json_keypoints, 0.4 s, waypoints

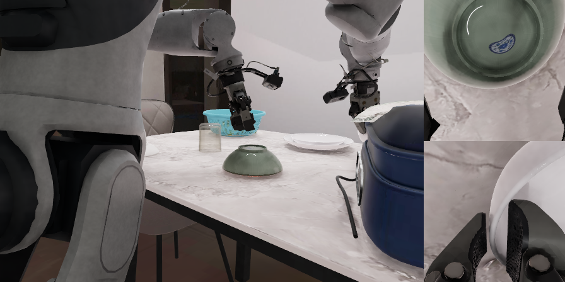R 519 -480 86, 18 -9 -98, 63 -76 19, 12. L 301 -194 108, 0 -32 -95, -91 -40 14, 82. Camera -469 -392 222, 92 35 -18, 36 -93 0
{"right": {"points": [497.3, -469.2, 203.1, 509.0, -468.1, 82.6, 529.1, -492.5, 88.6]}, "left": {"points": [301.4, -155.5, 221.3, 254.8, -213.8, 114.5, 347.2, -173.6, 100.6]}}

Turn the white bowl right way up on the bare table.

{"right": {"points": [503.1, -459.5, 170.6, 516.9, -476.4, 52.2, 529.2, -491.3, 57.4]}, "left": {"points": [290.8, -181.7, 197.9, 250.3, -221.9, 80.3, 347.6, -187.0, 80.3]}}
